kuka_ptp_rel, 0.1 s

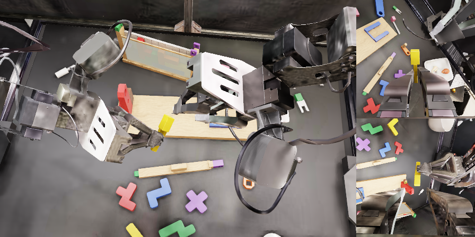R joints -3 -11 10 3 52 -102, 25 -35 310, -2 63 -77, -13 77 63, 36. L joints -7 -11 25 25 29 -79, -1 16 266, 13 -75 -65, -62 -57 54, 4. Camera -168 -42 699, 42 5 -90, 11 -99 -1

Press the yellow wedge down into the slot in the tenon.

R: GRIP(36.0)
L: PTP_REL {A1 -0.04, A2 -0.06, A3 0.09, A4 0.07, A5 -0.02, A6 -0.10}
L: GRIP(0.0)
